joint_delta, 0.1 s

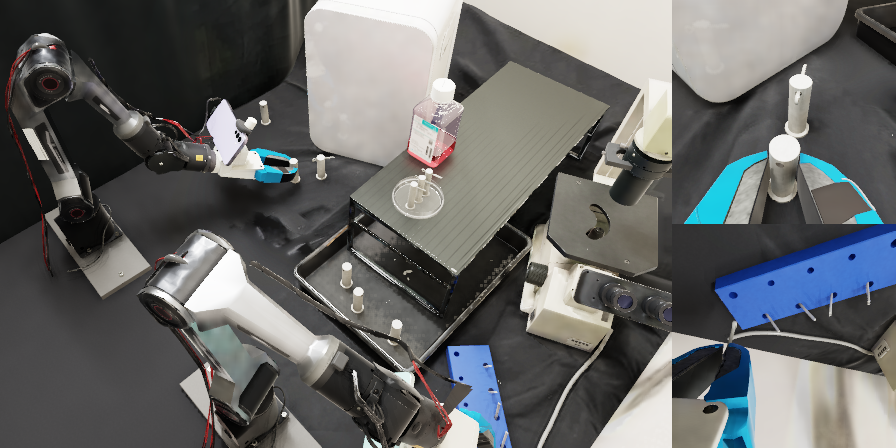R joints -72 76 -48 29 40 -71, 191 -579 103, 46 -35 -82, 83 50 25, 2. L joints -20 96 -21 0 -40 136, 414 105 42, 81 -33 -49, -37 -93 0, 18. Camera -108 -562 904, 44 44 -79, 71 -71 0

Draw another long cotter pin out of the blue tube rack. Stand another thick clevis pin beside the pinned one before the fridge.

R519481518502492543498 L500500500500500500513
